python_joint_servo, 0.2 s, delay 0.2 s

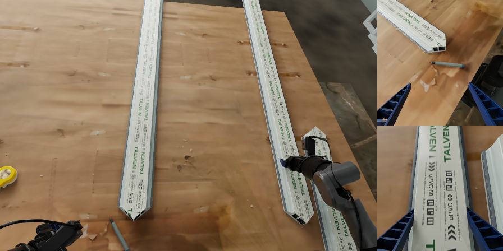R joints -37 -63 15 -85 129 -66 112, 548 -414 31, 59 -6 -80, -9 -100 1, 78. L joints 29 68 54 -115 -63 -85 -41, 270 370 152, 41 -53 -74, -79 -61 0, 100. Camera 145 203 941, 53 -18 -83, -9 -98 15
right.servo_j([-0.651, -1.099, 0.270, -1.483, 2.257, -1.147, 1.953])
right.gripper.move(0.078)
left.servo_j([0.501, 1.185, 0.940, -1.999, -1.107, -1.483, -0.709])
left.gripper.move(0.100)

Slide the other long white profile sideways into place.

right.servo_j([-0.650, -1.095, 0.266, -1.484, 2.263, -1.127, 1.948])
right.gripper.move(0.037)
left.gripper.move(0.101)
